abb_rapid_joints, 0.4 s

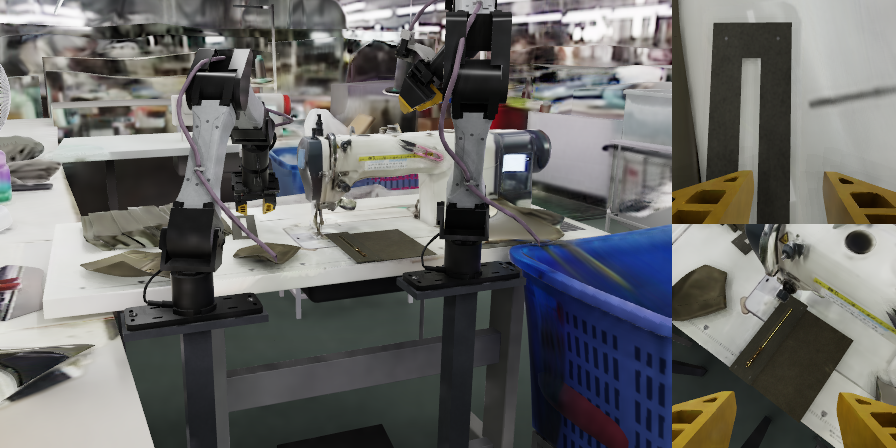R joints -28 60 77 -86 -36 -56, 202 -229 295, 54 38 -75, 57 -82 0, 50. L joints -26 130 97 -27 -8 -14, 503 16 42, 51 -8 -86, -17 -99 0, 33. Camera -964 352 418, 91 -33 -27, -34 -94 0
T_ROB_R: MoveAbsJ [-28.5,59.7,77.0,-86.4,-36.0,-56.2], vmax, fine, tool0;
T_ROB_R: g_MoveTo 50.0;
T_ROB_L: MoveAbsJ [-25.5,129.6,96.8,-27.4,-7.7,-13.7], vmax, fine, tool0;
T_ROB_L: g_MoveTo 33.2;

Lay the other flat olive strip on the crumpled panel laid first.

T_ROB_R: g_MoveTo 50.4;
T_ROB_L: MoveAbsJ [-25.4,131.0,94.2,-23.5,-7.4,-13.2], vmax, fine, tool0;
T_ROB_L: g_MoveTo 34.0;
